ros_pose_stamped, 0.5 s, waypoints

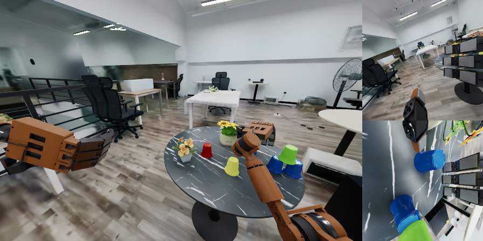R 755 -446 64, -1 0 -100, 16 99 0, 74, tips -132 -45 138, -175 -127 131, -153 -158 128, -129 -184 115. L 492 404 242, 94 27 -19, 32 -90 29, 87, tips -133 50 136, -179 148 125, -153 175 125, -127 201 113. Base. Camera 74 0 515, 92 1 -38, 1 -100 -1
right_pose: {position: {x: 0.7552, y: -0.4456, z: 0.0640}, orientation: {x: -0.078, y: -0.997, z: -0.001, w: 0.003}}
right_gripper: {position: 0.0736}
right_thumb: {thumb_x: -0.1320, thumb_y: -0.0446, thumb_z: 0.1381}
right_index: {index_x: -0.1753, index_y: -0.1274, index_z: 0.1309}
right_middle: {middle_x: -0.1534, middle_y: -0.1579, middle_z: 0.1284}
right_ring: {ring_x: -0.1289, ring_y: -0.1837, ring_z: 0.1155}
left_pose: {position: {x: 0.4917, y: 0.4039, z: 0.2424}, orientation: {x: 0.741, y: 0.220, z: 0.635, w: 0.007}}
left_gripper: {position: 0.0866}
left_thumb: {thumb_x: -0.1330, thumb_y: 0.0497, thumb_z: 0.1362}
left_index: {index_x: -0.1792, index_y: 0.1477, index_z: 0.1254}
left_middle: {middle_x: -0.1532, middle_y: 0.1753, middle_z: 0.1251}
left_ring: {ring_x: -0.1274, ring_y: 0.2008, ring_z: 0.1126}
base: {forward: 0.0000, left: 0.0000, turn_left: 0.000}

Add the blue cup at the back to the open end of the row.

right_pose: {position: {x: 0.7607, y: -0.4543, z: 0.0611}, orientation: {x: -0.077, y: -0.997, z: 0.000, w: 0.001}}
right_gripper: {position: 0.0499}
right_thumb: {thumb_x: -0.1330, thumb_y: -0.0497, thumb_z: 0.1340}
right_index: {index_x: -0.1520, index_y: -0.1095, index_z: 0.1310}
right_middle: {middle_x: -0.1284, middle_y: -0.1374, middle_z: 0.1296}
right_ring: {ring_x: -0.1054, ring_y: -0.1630, ring_z: 0.1170}
left_pose: {position: {x: 0.4917, y: 0.4041, z: 0.2424}, orientation: {x: 0.741, y: 0.221, z: 0.634, w: 0.007}}
left_gripper: {position: 0.0863}
left_thumb: {thumb_x: -0.1329, thumb_y: 0.0494, thumb_z: 0.1365}
left_index: {index_x: -0.1797, index_y: 0.1481, index_z: 0.1252}
left_middle: {middle_x: -0.1535, middle_y: 0.1757, middle_z: 0.1249}
left_ring: {ring_x: -0.1275, ring_y: 0.2009, ring_z: 0.1125}
